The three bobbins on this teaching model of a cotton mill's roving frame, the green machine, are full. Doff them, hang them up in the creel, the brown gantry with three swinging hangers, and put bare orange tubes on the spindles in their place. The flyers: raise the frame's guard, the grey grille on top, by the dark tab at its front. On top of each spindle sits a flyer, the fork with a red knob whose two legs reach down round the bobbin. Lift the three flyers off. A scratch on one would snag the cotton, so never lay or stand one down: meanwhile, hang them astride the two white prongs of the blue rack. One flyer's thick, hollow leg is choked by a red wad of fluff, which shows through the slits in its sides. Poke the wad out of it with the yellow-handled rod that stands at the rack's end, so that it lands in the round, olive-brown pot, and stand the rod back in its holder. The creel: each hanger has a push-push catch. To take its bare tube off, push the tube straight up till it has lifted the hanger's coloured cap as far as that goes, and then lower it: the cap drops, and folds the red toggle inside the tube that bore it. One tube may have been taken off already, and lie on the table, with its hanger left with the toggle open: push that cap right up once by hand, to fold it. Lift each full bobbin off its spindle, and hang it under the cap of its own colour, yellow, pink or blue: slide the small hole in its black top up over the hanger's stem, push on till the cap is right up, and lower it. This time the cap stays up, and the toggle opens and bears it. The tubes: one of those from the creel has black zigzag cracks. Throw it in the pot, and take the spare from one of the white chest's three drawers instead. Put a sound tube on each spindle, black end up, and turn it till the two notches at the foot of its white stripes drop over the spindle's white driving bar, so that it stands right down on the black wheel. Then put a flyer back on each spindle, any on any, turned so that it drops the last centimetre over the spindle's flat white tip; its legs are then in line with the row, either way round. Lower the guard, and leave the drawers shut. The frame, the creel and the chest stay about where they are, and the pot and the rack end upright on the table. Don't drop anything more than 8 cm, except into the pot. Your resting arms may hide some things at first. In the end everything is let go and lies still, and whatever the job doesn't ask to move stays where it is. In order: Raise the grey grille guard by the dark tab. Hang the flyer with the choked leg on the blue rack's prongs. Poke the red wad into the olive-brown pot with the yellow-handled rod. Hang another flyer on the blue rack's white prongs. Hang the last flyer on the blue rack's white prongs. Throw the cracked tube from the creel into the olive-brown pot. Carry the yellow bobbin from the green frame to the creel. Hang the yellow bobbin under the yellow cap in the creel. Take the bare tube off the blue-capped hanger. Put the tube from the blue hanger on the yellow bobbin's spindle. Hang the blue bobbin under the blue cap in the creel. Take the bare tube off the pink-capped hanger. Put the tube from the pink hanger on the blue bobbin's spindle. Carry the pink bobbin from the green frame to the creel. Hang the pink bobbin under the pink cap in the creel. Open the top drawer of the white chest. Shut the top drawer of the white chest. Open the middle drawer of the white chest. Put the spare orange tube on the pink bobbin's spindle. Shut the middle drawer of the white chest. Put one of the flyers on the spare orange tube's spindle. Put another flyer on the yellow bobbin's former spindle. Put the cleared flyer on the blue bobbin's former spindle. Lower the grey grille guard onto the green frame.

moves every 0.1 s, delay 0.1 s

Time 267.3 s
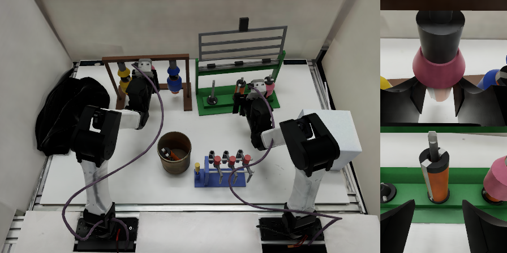C559 R550716414486516598599500514068 L457704435505503600600496495038

L499563492489500503490
L499566491487500504490
L499569490486500504490
L499573489484500505490
L499572489483500505490
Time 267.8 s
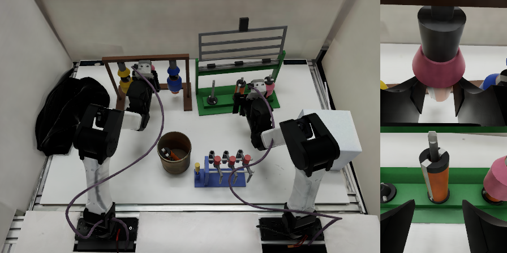C559 R550716414486516598599500514068 L457704436505497600600495495038

L498572488482500505490
L499573488482500505490
L498572488482500505490
L498572488482500505490
L498571487481500505490
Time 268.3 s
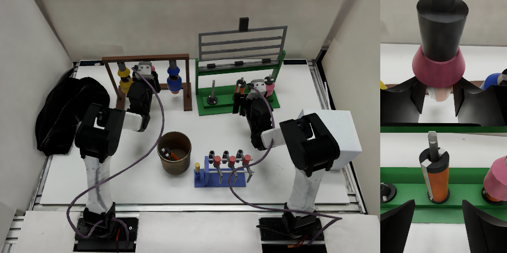C559 R550716414486516598599500514068 L457705436505496600600495495038

L498571487481500505490
L498570487481500505490
L498570487481500505490
L498566488482500505490
L499554491485500504490
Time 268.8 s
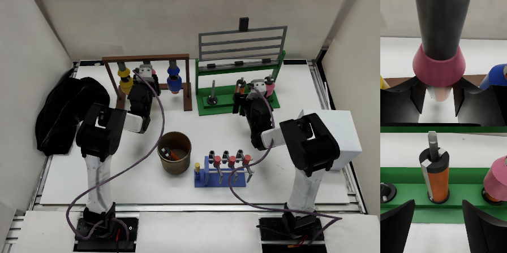C559 R550716414486516598599500514068 L457714434505504600600496495038

L499538493489500503490
L499523495492500503490
L499511497495500502490
L500505499
hold
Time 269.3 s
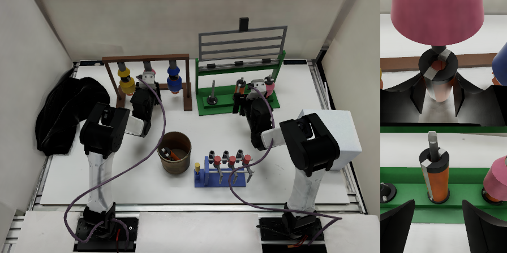C559 R550716414486516598599500514068 L457723433505513599600498495038

hold
L500497501
L500496501
L500496501
L500496501
L500496501
L500496501
L500496501
L500496501
L500496501
L500496501
L500496501
L500496501
L500496501
L500496501
L500496501
L499496495
L499496490
L500497476501502500490
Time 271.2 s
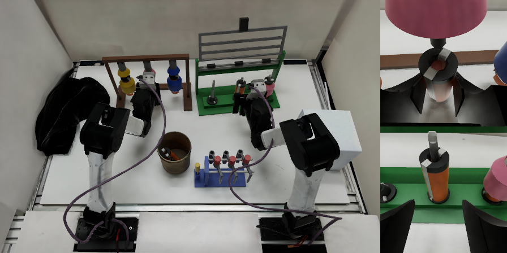C559 R550716414486516598599500514068 L457724432505514599600498495037

L503496464501503500490
L510488458502510500490
L517480460503516500490
L520476468503523500490
L522475476503527499490
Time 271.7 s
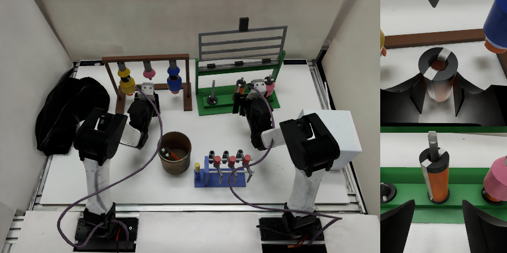C559 R550716414486516598599500514068 L459723417514516598599499486038

L519478483502527499490
L511483486500524500490
L506491488498519501490
L504498488496515502490
L509504485495516502490
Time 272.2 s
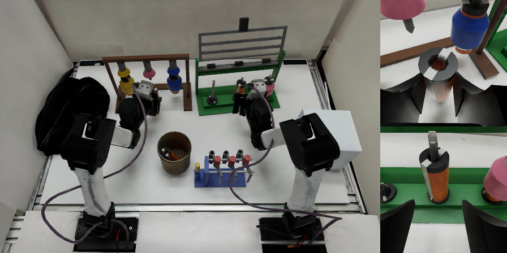C559 R550716414486516598599500514068 L463713414537510592593499463038

L512508484495518502490
L513507482496521501490
L512506482497523501490
L509504485497520501490
L507504488497516501490
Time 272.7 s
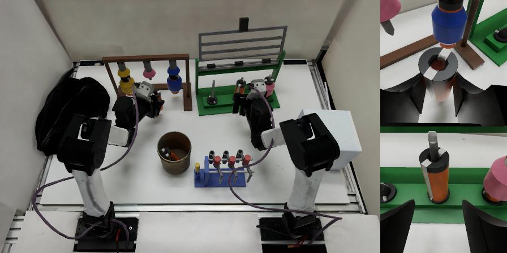C559 R550716414486516598599500514068 L467714411555513583584499445038

L509503491498515501490
L511501494499516500490
L514501497500520500490
L516503500500523500490
L514511502499523500490
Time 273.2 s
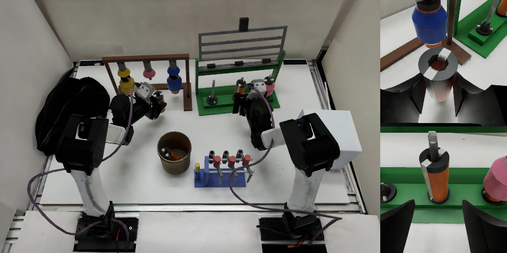C559 R550716414486516598599500514068 L471711409568510572573501431038

L513521502496522500490
L507530501495516500490
L503532502495510500490
L501529500495506500490
L499523501497504500490
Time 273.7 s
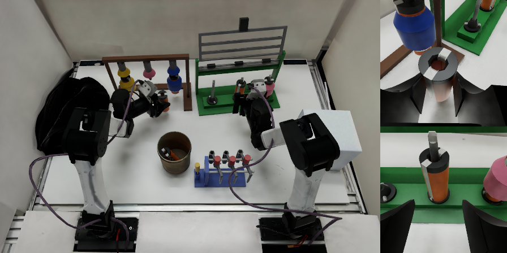C559 R550716414486516598599500514068 L474719411579512560561499421038

L498516503
L497512504
L497514503
L497515502
L497514502
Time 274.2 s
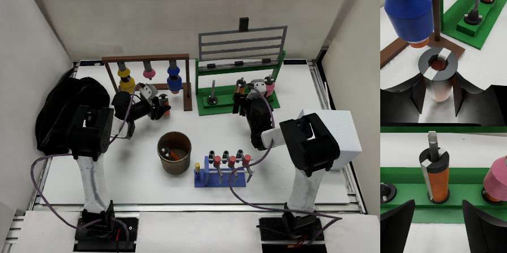C559 R550716414486516598599500514068 L474722411579512560560499420038

L497514501
L497514501
L497512501
L497511501
L497509501
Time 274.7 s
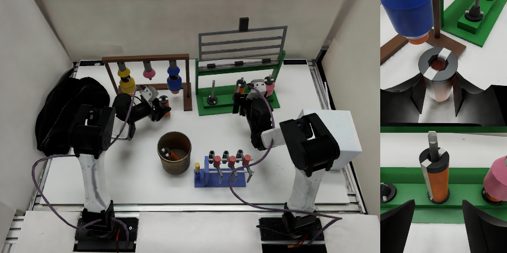C559 R550716414486516598599500514068 L474724411579512560560499420038

L497508501
L498508500
L499505499
hold
hold
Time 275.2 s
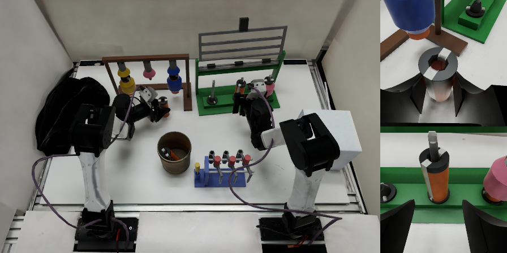C559 R550716414486516598599500514068 L473726411580512558559499419038

hold
hold
hold
L500501500499499500532
L500501500499499500532
L500501500499499500531
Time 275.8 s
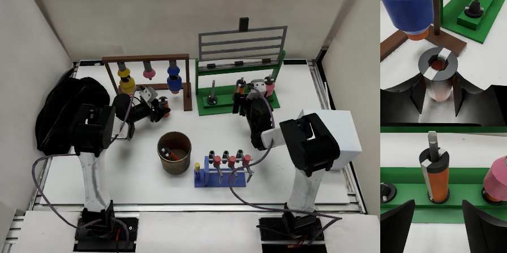C559 R550716414486516598599500514068 L473726411581512558559499419065

hold
hold
hold
hold
hold
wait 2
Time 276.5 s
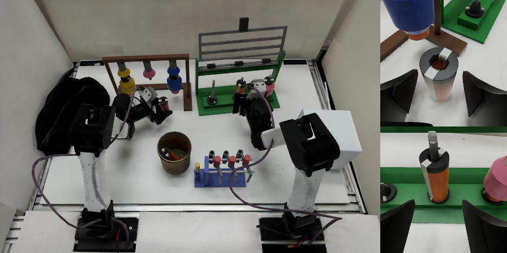C559 R550716414486516598599500514068 L473726411580512559559499419068

hold
hold
R495496495498497500500 L497499494500502500500
R489492491497494501500 L494496488501504500500
R481486481494489501500 L485493482501504500500
R473477473492485501500 L476490476501504500500
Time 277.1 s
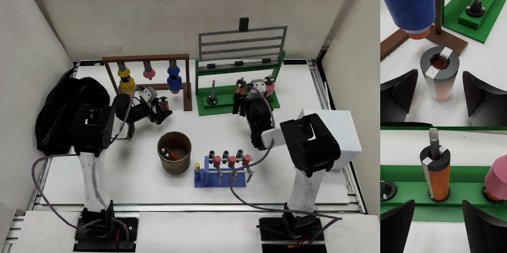C559 R549715413484519597599500516068 L472727411580513558559498419068

R473480472492485501500 L476487477502503500500
R470488471490484499500 L474477477503500500500
R468500471487483497500 L474474474503498501500
R468507472485483496500 L473475472502496501500
R461503476488481496500 L471471472502494501500
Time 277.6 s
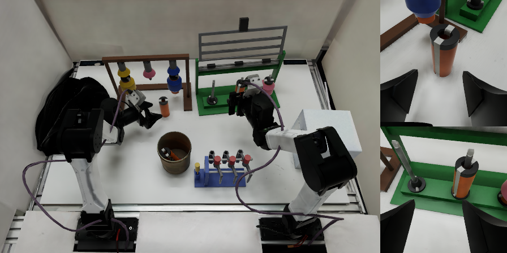C559 R539708404467527591594502534068 L460722403577513562563497422068

R456496481491480497500 L472471472502492501500
R458496486494481497500 L477477473500492500500
R456500489496481496500 L481480476500493500500
R455505492497481496500 L483486480499493500500
R452510495497481496500 L484490480498494500500
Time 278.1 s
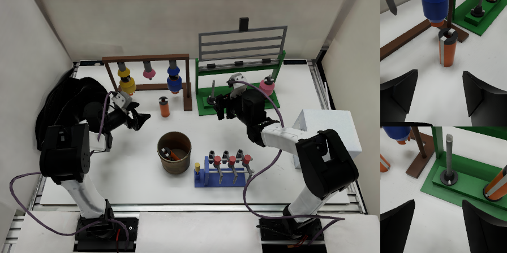C559 R523705400449532580585503553068 L452710396571511570570501429068

R449517497497480496500 L487494482498495500500
R450519498498480496500 L490495485498496500500
R450518499499480497500 L492498487498497500500
R463513499500485498500 L494502489497498500500
R462512499501485499500 L496503491
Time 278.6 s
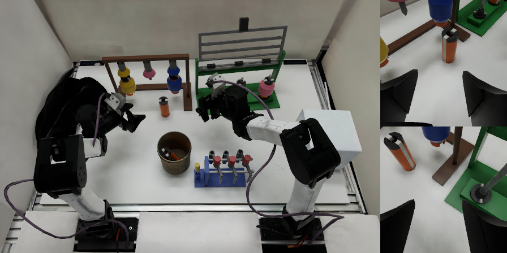C559 R505710401434535567572502570068 L448707392567511573573500432068

R460513500502484500500 L497504493
R453514503503481500500 L498504493
R462512502503484500500 L498503494
R462512502504483501500 L498502494
R464510503505484503500 L498502495
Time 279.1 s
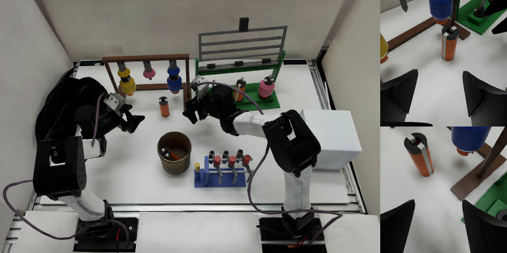C559 R492717402423535554558502581068 L448708391567513573574499433068

R462509505506483504500 L499501497
R469510501505486503500
R474509499504488502500
R478506501505489502500
R479504504505490503500
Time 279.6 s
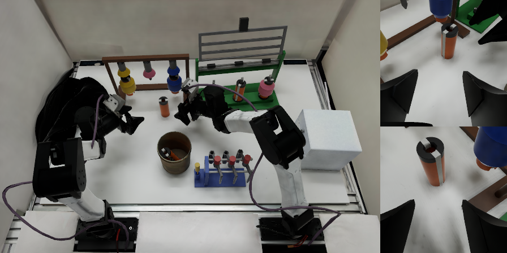C559 R484721404417532545548502588068 L447708391567513573574499433068

R481506503504491503500
R484508501503492502500
R488505499503493501500
R489504501503495501500
R490503502503496501500
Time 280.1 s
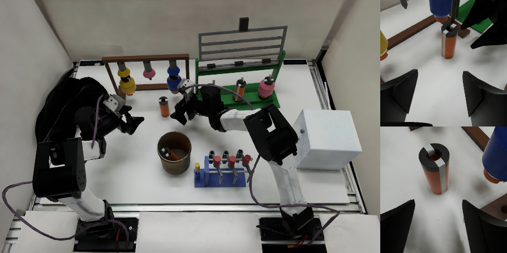C559 R480723405413530540543501590068 L447708391567513573574499433068

R490505504503497501500
R491508504503497501500
R492507502502497501500
R493504501502497501500
R494501500502497501500
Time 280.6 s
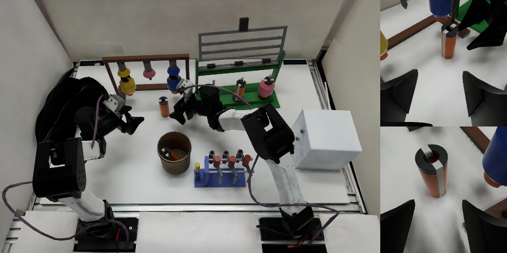C559 R479725407413529540542501591068 L447708391567513573574499433068

R494499500503497501500
R494500500503497501500
R495501499502497500500
R496501499
R497502499
